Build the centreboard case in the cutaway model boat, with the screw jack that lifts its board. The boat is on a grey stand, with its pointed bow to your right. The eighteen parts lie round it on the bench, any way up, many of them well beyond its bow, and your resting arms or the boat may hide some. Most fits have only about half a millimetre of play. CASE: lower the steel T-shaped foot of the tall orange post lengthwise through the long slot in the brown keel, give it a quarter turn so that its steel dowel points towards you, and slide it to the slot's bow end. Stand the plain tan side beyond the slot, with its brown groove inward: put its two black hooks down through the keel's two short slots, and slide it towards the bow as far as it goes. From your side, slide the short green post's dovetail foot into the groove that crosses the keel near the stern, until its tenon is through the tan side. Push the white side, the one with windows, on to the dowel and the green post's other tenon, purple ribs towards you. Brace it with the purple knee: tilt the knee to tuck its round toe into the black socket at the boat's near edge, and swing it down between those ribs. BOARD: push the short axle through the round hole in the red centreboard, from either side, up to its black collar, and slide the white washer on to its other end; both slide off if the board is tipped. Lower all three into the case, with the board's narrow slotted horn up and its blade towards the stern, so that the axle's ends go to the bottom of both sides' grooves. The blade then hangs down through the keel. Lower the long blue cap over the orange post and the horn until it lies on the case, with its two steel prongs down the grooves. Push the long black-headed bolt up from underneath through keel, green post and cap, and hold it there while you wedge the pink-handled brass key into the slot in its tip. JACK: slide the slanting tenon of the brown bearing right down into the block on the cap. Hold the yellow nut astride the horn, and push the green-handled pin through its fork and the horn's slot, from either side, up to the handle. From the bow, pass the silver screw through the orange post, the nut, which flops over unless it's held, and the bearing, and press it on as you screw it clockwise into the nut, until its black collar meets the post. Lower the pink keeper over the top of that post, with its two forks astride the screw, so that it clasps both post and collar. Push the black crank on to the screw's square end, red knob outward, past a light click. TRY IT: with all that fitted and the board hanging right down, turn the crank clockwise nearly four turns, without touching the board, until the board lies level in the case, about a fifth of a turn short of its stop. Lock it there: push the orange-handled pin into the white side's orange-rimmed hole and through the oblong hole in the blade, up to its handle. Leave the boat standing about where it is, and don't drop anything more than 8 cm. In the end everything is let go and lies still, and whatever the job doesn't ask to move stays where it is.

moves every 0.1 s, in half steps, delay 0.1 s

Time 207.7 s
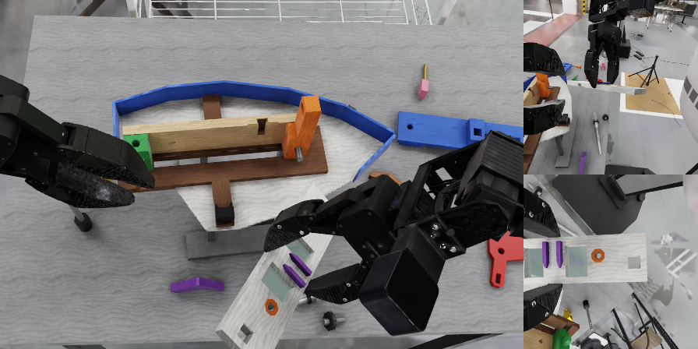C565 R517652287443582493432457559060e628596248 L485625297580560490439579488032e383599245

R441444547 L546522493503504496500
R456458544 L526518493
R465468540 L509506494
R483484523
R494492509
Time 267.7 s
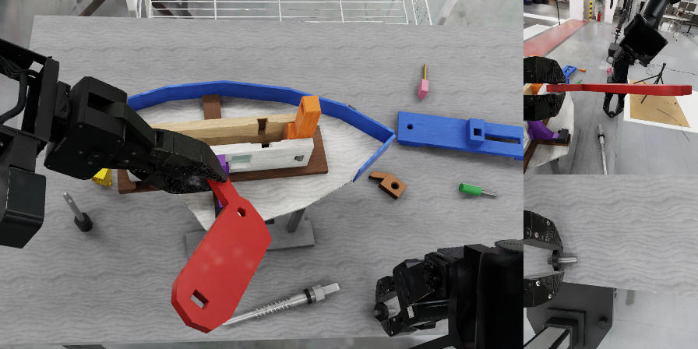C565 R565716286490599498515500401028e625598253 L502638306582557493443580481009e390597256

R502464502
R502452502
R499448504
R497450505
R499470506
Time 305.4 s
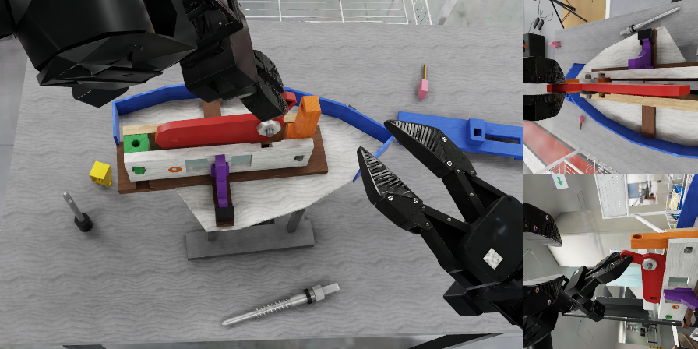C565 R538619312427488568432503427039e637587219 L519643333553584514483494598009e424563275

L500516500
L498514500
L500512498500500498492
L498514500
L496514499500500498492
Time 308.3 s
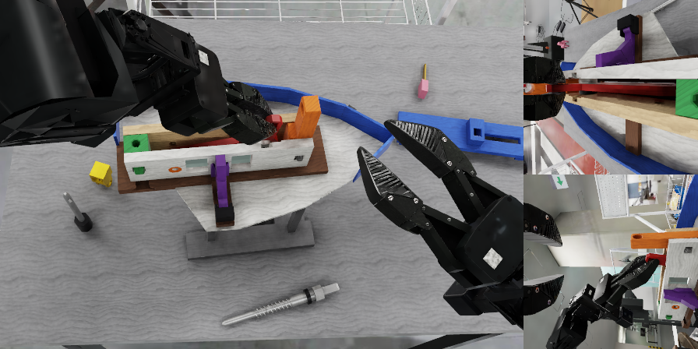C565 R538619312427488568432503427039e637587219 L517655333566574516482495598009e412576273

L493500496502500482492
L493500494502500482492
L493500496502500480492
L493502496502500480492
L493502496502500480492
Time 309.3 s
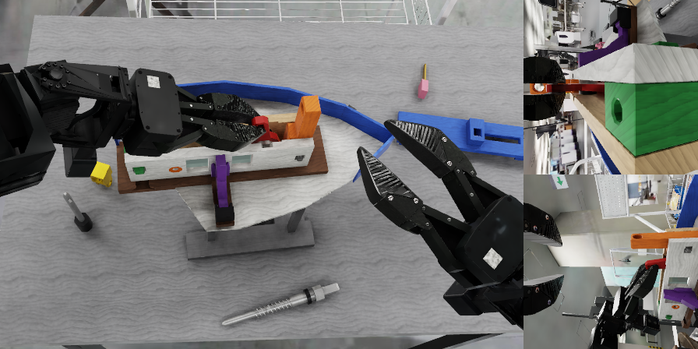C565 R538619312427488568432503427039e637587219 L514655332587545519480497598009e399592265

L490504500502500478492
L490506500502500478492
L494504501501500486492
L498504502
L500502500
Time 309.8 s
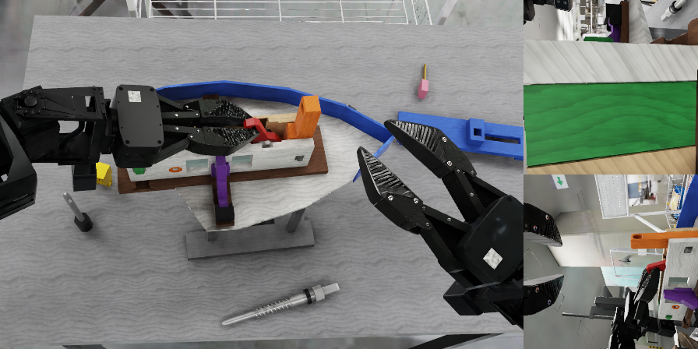C565 R538619312427488568432503427039e637587219 L512655332594529520480498598009e397600262

hold
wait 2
L500502500500500502514
L500502500500500500510
L500500500500500500508
hold
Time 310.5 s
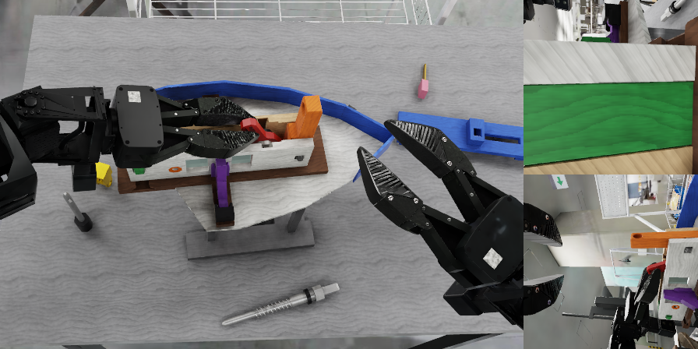C565 R538619312427488568432503427039e637587219 L512655332593530520480498598016e397600261

hold
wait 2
L492496498
L486494497
L478494496
L479492494
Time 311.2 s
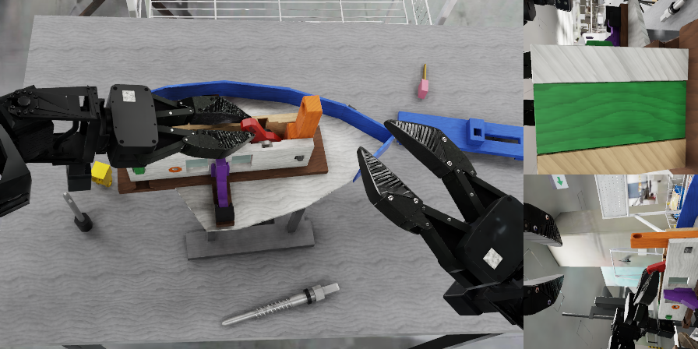C565 R538619312427488568432503427039e637587219 L510655332593530520480498598017e396600261

L480494496
L489496496
L491498496
L489496496
L485496495
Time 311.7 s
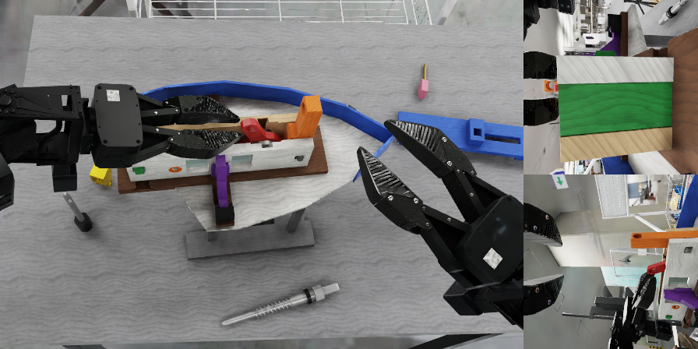C565 R538619312427488568432503427039e637587219 L506653331593530520480498598017e393598258

L487494495
L491496496
L495498497
hold
hold
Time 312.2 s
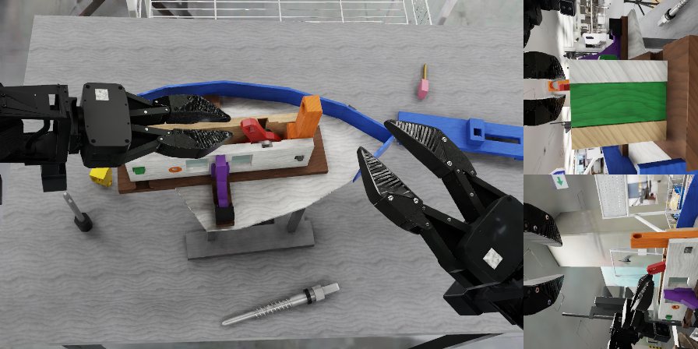C565 R538619312427488568432503427039e637587219 L504653330593530520480498598017e392597257

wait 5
R511514506494506501500 L500482500
R524526513490512500500 L500464500
R537544518484516501500 L502448502
R547552522481518502500 L502442502
R534540515486514499500 L502458502
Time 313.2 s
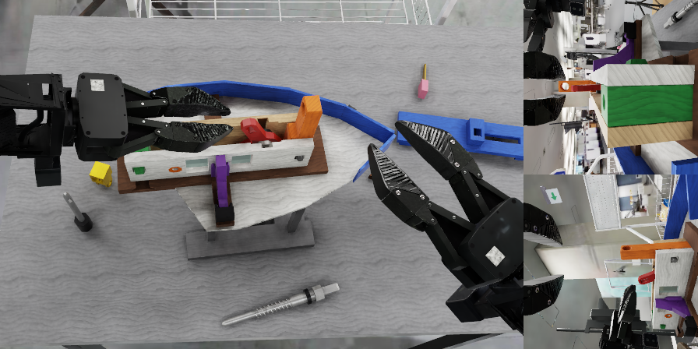C565 R543625316434493575425497433039e637587218 L504646330593530520480498598017e390594256

R534538515486514499500 L502470502
R543544519484518501500 L502474500
R549554522480518500500 L502466502
R549556522480518498500 L500476502
R549554522480518498500 L500490502
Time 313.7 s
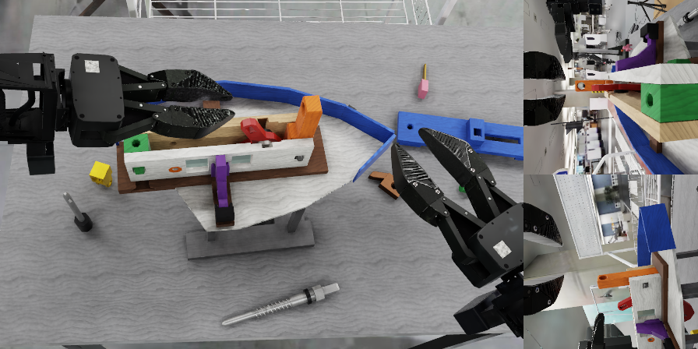C565 R554636321446505584416488446039e637586218 L504638330593530520480498598017e389591255

R549554522480516498500
R549552522480516496500
R550550525481516494500
R548548524483516494500
R550548525483516494500
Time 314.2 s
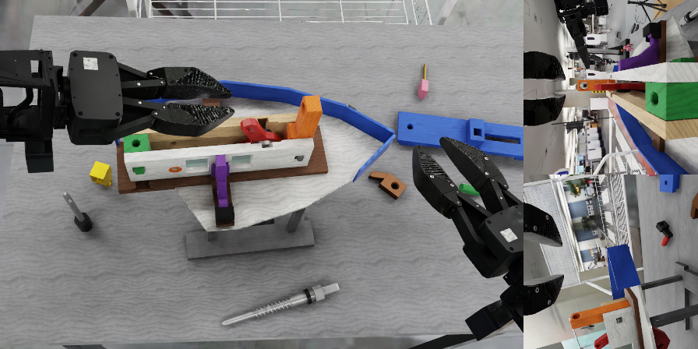C565 R566650327459522588409482462039e637586218 L504638330593530520480498598017e389590255

R548550524481514494500
R548546526483514494500
R548546526483516492500
R548550526481514492500
R548548526483514492500
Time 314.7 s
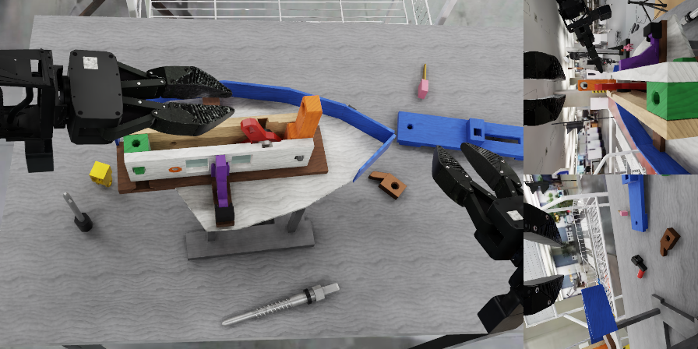C565 R578664333473540588404482479039e636587220 L504638330593530520480498598017e389590255

R550546526484514491500
R548548524484514489500
R549544528486514489500
R548548526484514489500
R550546526484514489500
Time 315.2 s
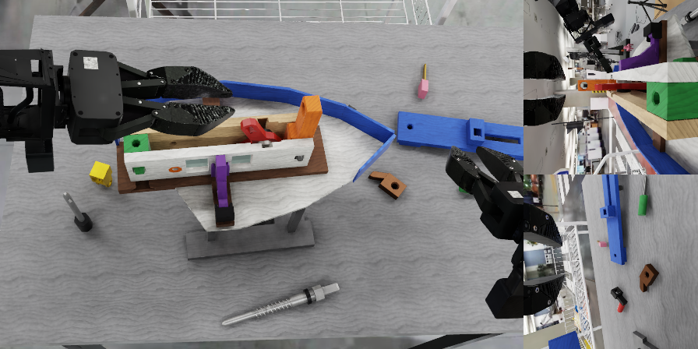C565 R591677339488555583401488493039e636592225 L504638330593530520480498598017e389590255

R550546526486514489500
R552548527486516487500
R550548525486516487500
R548544526488514487500
R531526517493508493500
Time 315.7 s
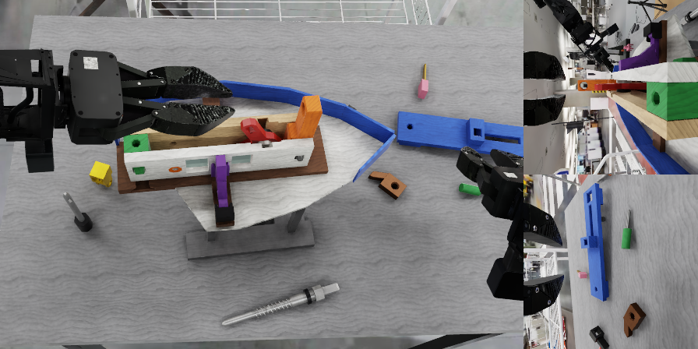C565 R603690345505566575400499507039e633598233 L504638330593530520480498598017e389590255

R523522517495506495500
R523528519495508493500
R520528520495506495500e487532516
R520522514495504495500e490526510
R519514508498504498500
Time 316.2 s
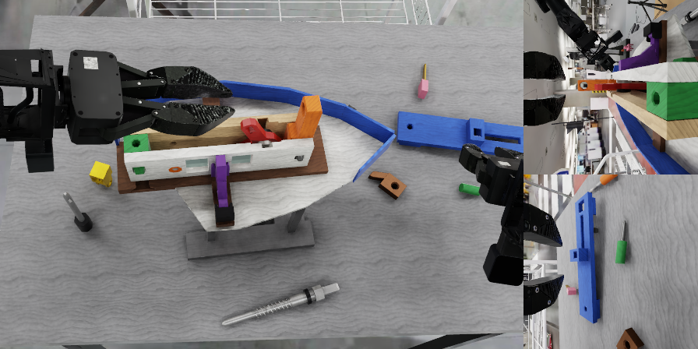C565 R608697350513569571401505513039e630604238 L504638330593530520480498598017e389590255

R509514508
R506512509
R504512511498502498500
R506512509
R504510511
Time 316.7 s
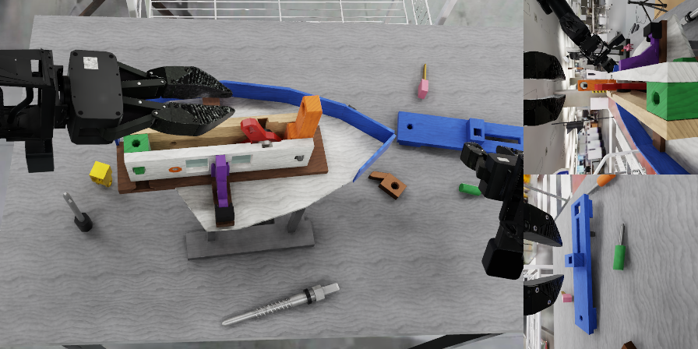C565 R610700352515570570401507515039e629607240 L504638330593530520480498598017e389590255

R506510509
R503508507
R502504500
hold
hold
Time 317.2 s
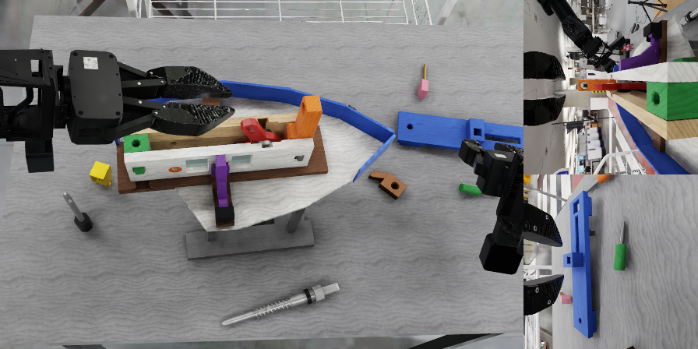C565 R611701354515570570401507515039e627609242 L504638330593530520480498598017e389590255

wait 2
R505516507498498502500
R509530518
R511536527
R510536529498500500500
R509528524
R511518518
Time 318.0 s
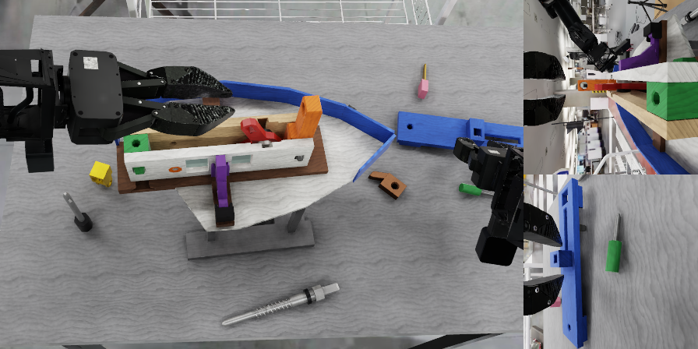C565 R612709359514571569401506513039e624613246 L504638330593530520480498598017e389590255

R506510509
R504504503
R500500502500500500461
R498500502500500500461
R498502500500500500471
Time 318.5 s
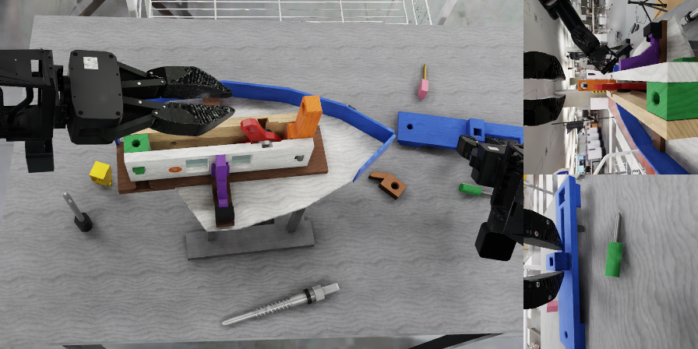C565 R613710361514571569401506514027e622615248 L504638330593530520480498598017e389590255

R500502500500500500476
R500502500500500500476
R500502500500500500476
R500490500
R500480500
R500462502
R501446504
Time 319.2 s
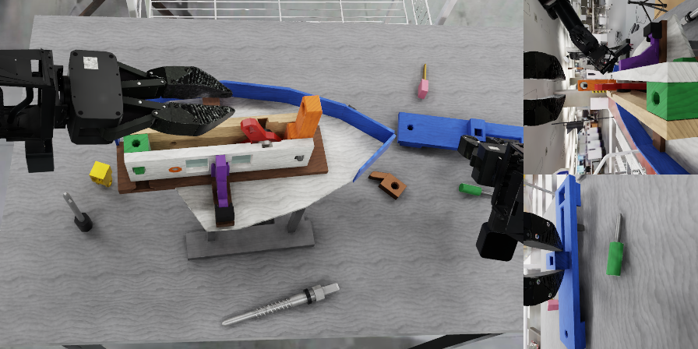C565 R613709360514572568401507513025e623613248 L504638330593530520480498598017e389590255

R499442506
R499444506
R499466504
R501484506
R500496502
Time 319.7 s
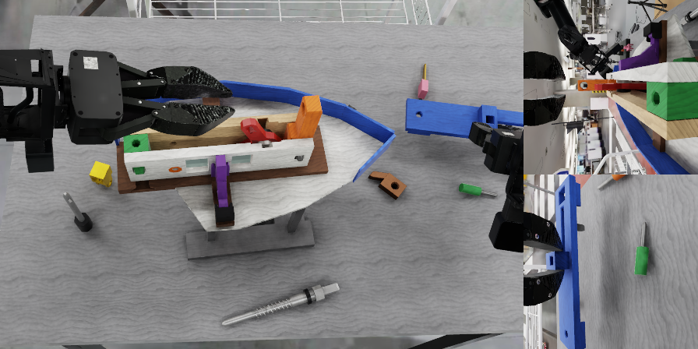C565 R613699361514571569401506513025e626608245 L504638330593530520480498598017e389590255

R500496502
R500496502
R500496502
R500496502
R502496502
R502496502
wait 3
R498480491 L504482501498506498500
R495462483 L507464504499514494500
R488438477 L510444512500520490500
R484424470 L509436516500524490500
R475410462 L511426518500526488500
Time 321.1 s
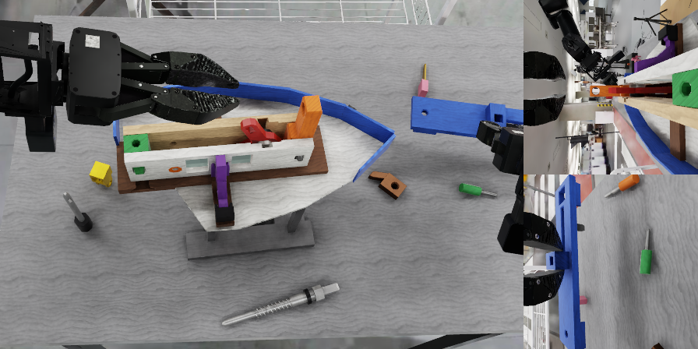C565 R612689357515572568401507514025e629603241 L506631330596525507492501600017e393590259

R470402459 L512420519501528486500
R460400457 L512426519500526488500
R458400455 L512430519500524488500
R459418461 L507448516502516492500
R464432468 L505464513501510494500
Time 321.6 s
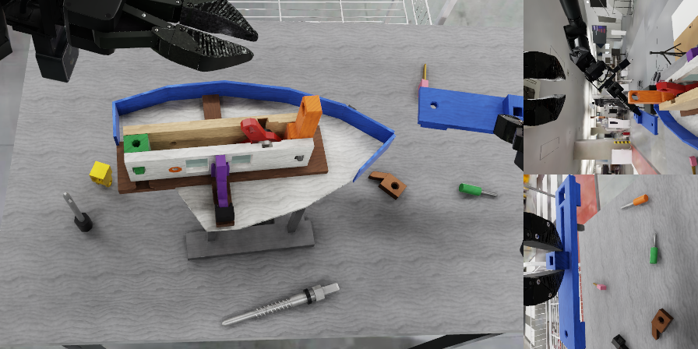C565 R605665345515571568401507514025e634592232 L509613333597515483517501599017e404588269

R465442470 L502470509501510494500
R479460481 L503480505501506496500
R475462483 L501490504
R469456473
R459442471
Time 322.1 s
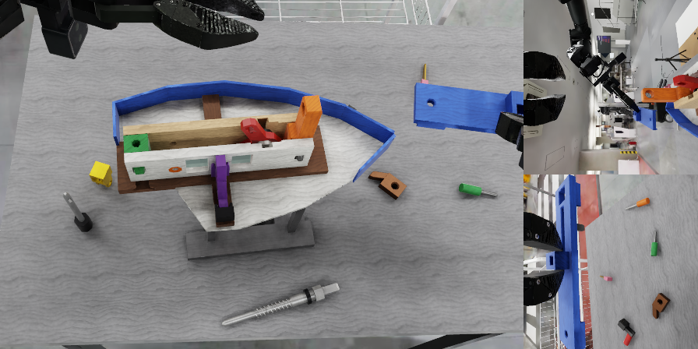C565 R598653339514572568401506514025e635587228 L509608334597512478522500597017e409588272

R473462482
R471466482502496500490
R462460474
R455448472500496502490
R469466483
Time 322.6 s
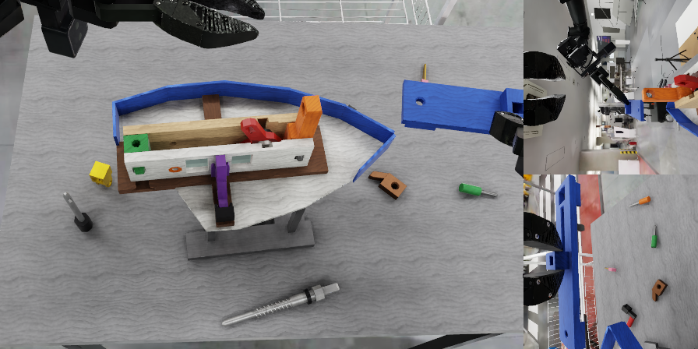C565 R589642332513572569401506513025e636585226 L509608334597512478522500597017e409588272

R464468485
R454466474500496500490
R442454474502494500490
R464470485
R458474485502494502490
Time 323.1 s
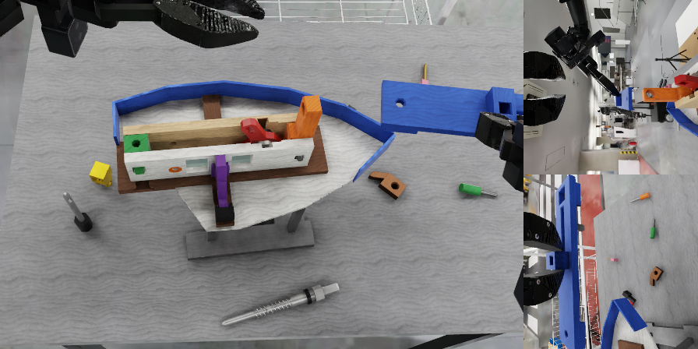C565 R580633326511572569401506510025e635585229 L509608334597512478522500597017e409588272

R451470480
R437462477502494502490
R458476485
R458478487
R444476483502498500490
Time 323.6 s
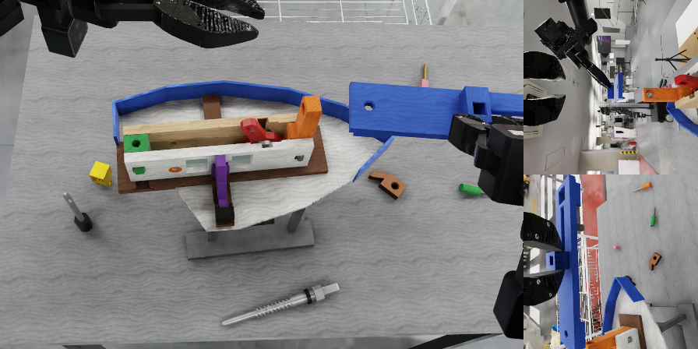C565 R569626322509572569400505507025e634587235 L509608334597512478522500597017e409588272

R429472479502492502490e475536562
R456482487e484526540
R453488488
R442484486500496502490
R424484482499492504490
